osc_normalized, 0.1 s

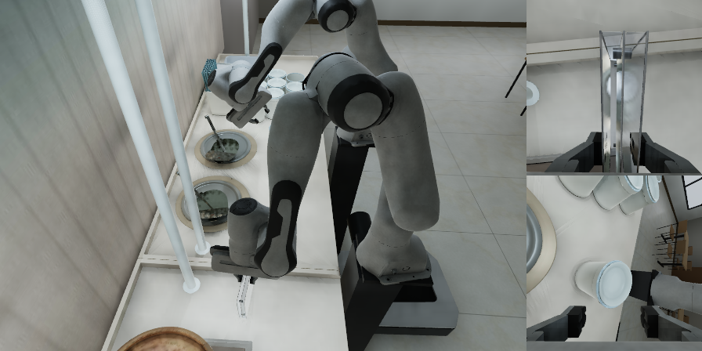R 415 -277 221, -65 -22 -73, -69 -24 68, 53. L 410 438 128, 0 17 -99, -99 10 2, 22. Camera 320 915 1031, 5 -71 -70, -100 -7 -1

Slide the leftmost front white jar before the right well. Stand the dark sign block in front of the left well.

[0.000, 0.000, 0.000, 0.000, 0.000, 0.000, -0.34, 0.003, 0.001, 0.001, 0.000, 0.000, 0.000, 1.00]
